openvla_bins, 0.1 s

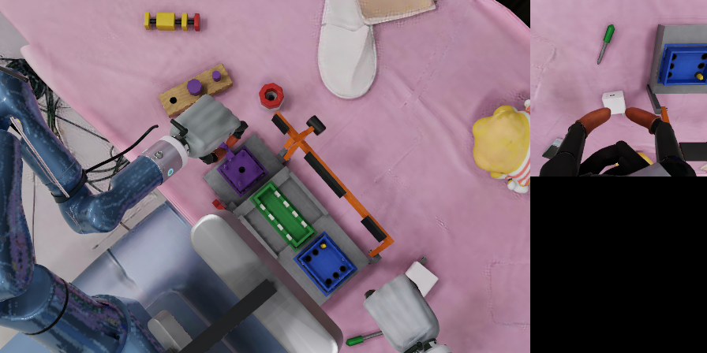R 204 218 1217, 21 -2 98, -65 -75 12, 18, tips 28 106 111, 23 121 137, 4 69 73, -14 77 68, -33 79 67. L -69 -49 1305, 19 32 93, 66 -74 12, 7, tips -19 99 107, -2 108 144, 7 71 81, 25 77 72, 45 80 77. Camera 1374, 0 -15 -99

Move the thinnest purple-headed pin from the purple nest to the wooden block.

128 128 128 128 128 128 59 128 128 128 128 128 128 128 128 128 128 128 128 128 128 128 121 121 130 128 126 122 0 128 128 128 128 128 128 128 128 128 128 128 128 128 128 128
